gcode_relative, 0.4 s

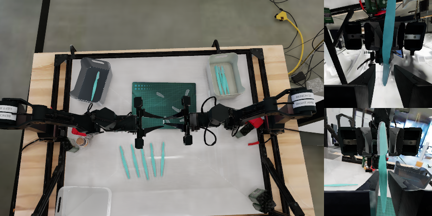R 7 -14 175, -1 100 1, 98 0 18, 11. L -3 9 213, 0 -100 -1, 98 0 18, 24. Camera -168 15 1017, 26 -2 -97, -4 -100 1

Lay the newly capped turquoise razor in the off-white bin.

T1 G91 G1 X16.2 Y-37.2 Z2.4 A-7.4 B5.4 C-7.3 S0.0
T2 G91 G1 X-5.0 Y45.1 Z-5.8 A7.8 B-5.7 C-0.6 S24.5
